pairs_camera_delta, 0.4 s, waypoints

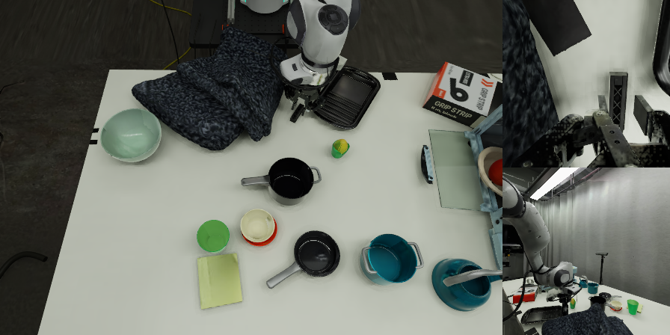R 148 -184 1002, -9 39 91, 85 51 -14, 32. Camera 840, 1 -45 -89

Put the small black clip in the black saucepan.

position x=-2 y=+7 z=+12 rotation rx=-0.1 ry=-0.3 rz=+0.2 grip=-1
